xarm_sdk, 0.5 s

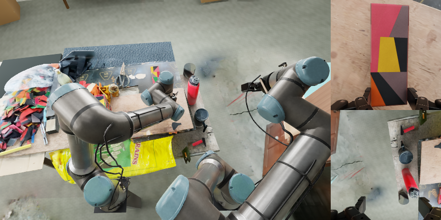R 371 -366 424, 46 0 -89, 1 100 1, 87. L 496 12 60, -1 1 -100, 45 -89 -1, 63. Camera -83 24 1046, 50 -1 -86, -2 -100 0
right.set_servo_cartesian([371.3, -365.7, 423.9, 179.2, 27.3, 178.8])
right.set_gripper_position(848)
left.set_servo_cartesian([496.0, 12.2, 59.7, -179.5, 0.3, 27.0])
left.set_gripper_position(610)

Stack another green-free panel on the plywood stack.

right.set_gripper_position(850)
left.set_servo_cartesian([473.9, 93.9, 117.5, -179.6, 0.2, 25.7])
left.set_gripper_position(294)
